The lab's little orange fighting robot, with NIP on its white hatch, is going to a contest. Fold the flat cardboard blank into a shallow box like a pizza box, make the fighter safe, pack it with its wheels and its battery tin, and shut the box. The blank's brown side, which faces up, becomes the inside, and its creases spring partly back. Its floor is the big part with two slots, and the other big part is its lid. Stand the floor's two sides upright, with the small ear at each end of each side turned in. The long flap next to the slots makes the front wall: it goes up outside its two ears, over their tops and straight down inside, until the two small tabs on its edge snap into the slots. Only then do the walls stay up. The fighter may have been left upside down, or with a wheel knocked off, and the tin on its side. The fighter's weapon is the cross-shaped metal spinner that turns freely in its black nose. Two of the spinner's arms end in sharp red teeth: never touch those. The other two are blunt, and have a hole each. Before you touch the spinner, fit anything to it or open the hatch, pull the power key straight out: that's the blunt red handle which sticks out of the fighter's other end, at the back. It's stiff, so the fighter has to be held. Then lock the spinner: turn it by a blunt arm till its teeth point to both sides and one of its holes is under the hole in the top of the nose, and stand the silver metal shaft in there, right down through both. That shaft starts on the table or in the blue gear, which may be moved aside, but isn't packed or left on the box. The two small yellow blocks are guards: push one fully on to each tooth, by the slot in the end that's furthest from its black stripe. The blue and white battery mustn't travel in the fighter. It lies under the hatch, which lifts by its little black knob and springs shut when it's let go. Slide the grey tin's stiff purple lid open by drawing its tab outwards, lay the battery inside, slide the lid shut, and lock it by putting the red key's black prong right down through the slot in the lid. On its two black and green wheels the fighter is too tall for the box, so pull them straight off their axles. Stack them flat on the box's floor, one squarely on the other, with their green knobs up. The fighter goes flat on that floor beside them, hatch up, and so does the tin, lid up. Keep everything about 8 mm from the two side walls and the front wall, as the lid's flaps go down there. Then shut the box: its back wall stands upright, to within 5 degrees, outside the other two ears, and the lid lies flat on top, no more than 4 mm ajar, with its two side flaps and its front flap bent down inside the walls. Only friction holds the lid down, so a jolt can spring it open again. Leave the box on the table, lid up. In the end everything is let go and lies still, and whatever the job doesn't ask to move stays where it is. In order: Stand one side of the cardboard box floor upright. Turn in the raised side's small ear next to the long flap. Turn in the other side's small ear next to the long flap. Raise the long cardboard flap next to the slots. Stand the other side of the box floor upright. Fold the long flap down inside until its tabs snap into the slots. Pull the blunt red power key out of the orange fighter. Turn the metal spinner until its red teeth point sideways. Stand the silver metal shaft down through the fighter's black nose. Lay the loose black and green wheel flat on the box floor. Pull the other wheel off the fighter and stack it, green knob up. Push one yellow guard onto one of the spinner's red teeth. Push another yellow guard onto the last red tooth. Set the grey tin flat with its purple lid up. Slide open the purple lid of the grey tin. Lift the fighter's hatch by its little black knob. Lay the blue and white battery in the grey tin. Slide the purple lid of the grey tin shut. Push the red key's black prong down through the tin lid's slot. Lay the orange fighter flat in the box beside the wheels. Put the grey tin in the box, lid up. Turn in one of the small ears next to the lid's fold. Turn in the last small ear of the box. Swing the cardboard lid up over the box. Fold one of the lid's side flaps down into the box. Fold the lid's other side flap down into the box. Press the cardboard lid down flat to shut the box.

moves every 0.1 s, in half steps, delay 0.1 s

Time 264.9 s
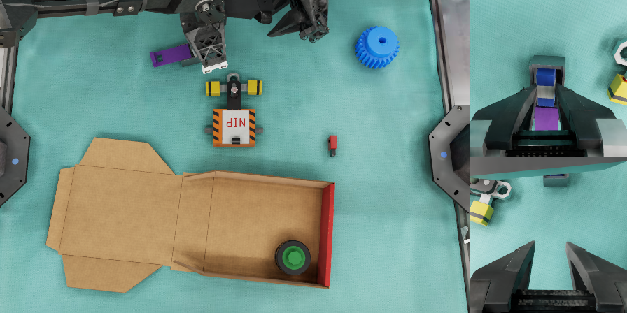C577 R517687354433571479472502596031 L488695347497599512532512406017

hold
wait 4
R500500500500502500520 L500500500500498500514
R498500499500500500520 L500500500500498500507
R500500500502500501511
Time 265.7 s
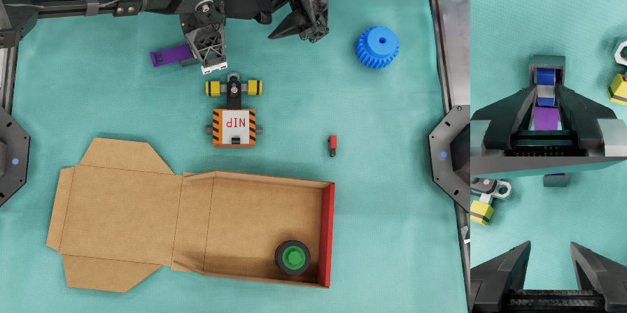C577 R518687354433571479472502596045 L488695347497599512533513406020

hold
hold
hold
hold
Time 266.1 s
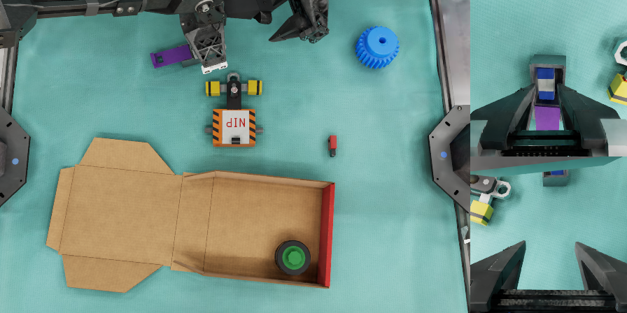C577 R518687354433571479472502596051 L488694347497599513533513406022

L494472498500500497500
L485442497
L484428495499502494500
R479494495498500506500 L466434492500502483500
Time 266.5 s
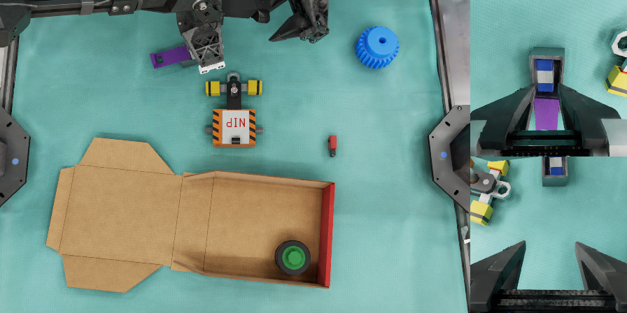C577 R518687354433571479472501596051 L486691345497599511533512406023

R460488490497500510500 L443450490499502474500
R452488487496498512500 L437464491500502473500
R440500480496496512500 L437472491501500476500
R437516478494496511500 L444478488500502480500
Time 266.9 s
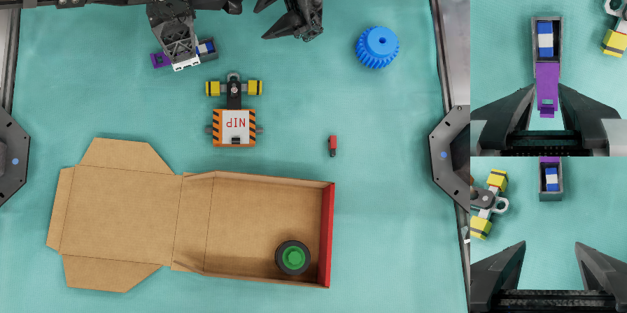C577 R514684354429567480473500596051 L478685343507599510532507406023

R441522479494496508500 L451482489500502483500
R453518486495496506500 L466486495499500487500
R463516490496498505500 L472488497501500488500
R467516491496498505500 L475490497502500491500
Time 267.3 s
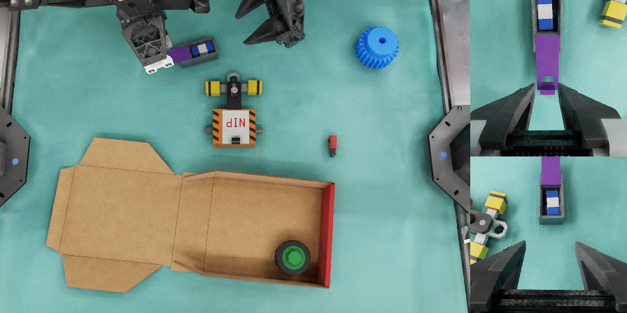C577 R505685351425562477472501596051 L469682340517598509532504405023

R470516490 L478490499502500491500
R474516488498498503500 L482490501502500491500
R475514487 L482492501502500491500
R476514489498496503500 L483492503500500493500
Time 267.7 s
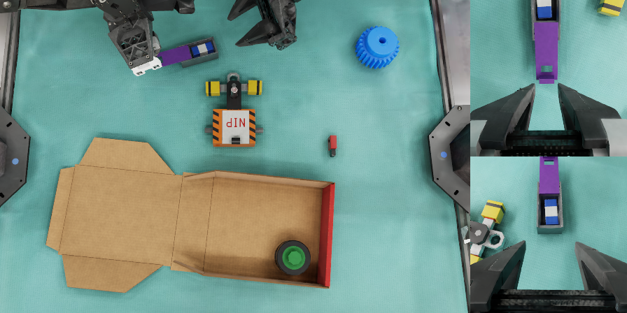C577 R501686351423560477472501596051 L465682339521597509532502405023

R476514489 L483492503500500493500
R480514490498498503500 L484494501500500493500
R483514490 L492496501
R487512491 L498496503
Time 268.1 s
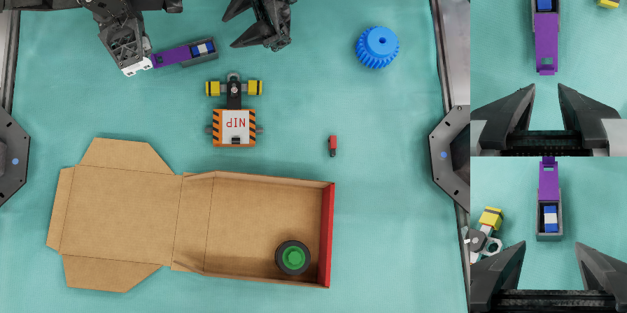C577 R499686350422558477472501596051 L463681338523597509532501405023

R490512493 L499498504
R492512491 L499496504
R492512491 L499496504
R492512491 L499498504
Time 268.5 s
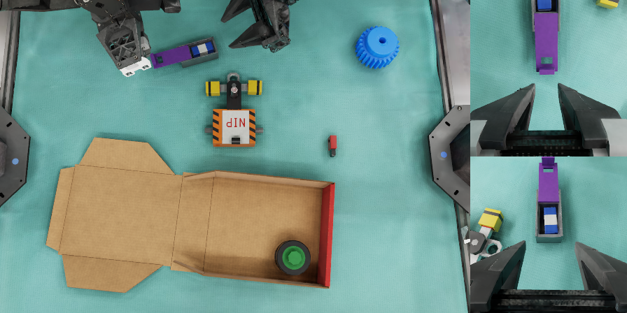C577 R498686350422558477472501596051 L463681338525597509532501405023

R495510494
R497506498
hold
hold
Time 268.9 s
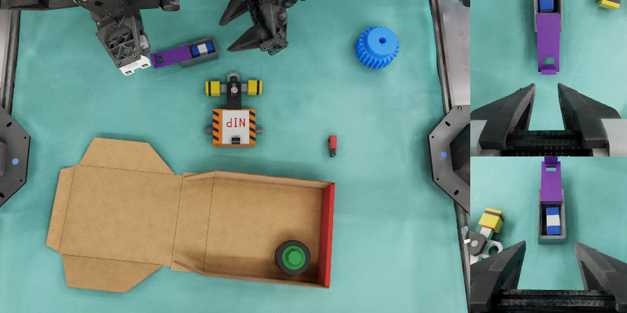C577 R497688349422558476471501596051 L462680339525596510532501405023

hold
hold
R490512497500498500500 L503518500500500500513
R482524494500496500500 L506534499500500500513
R477528491 L505546496499500502507
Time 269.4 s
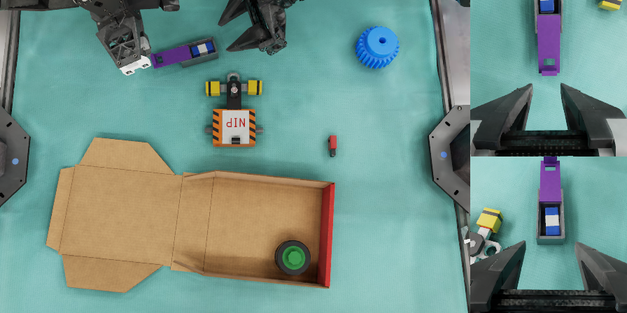C577 R496689349422558475470501596051 L463681339526596510532501405032

R480524490500496500500 L505546494
R483518493 L505538494
R485512497 L505534494
R487510498 L503530492
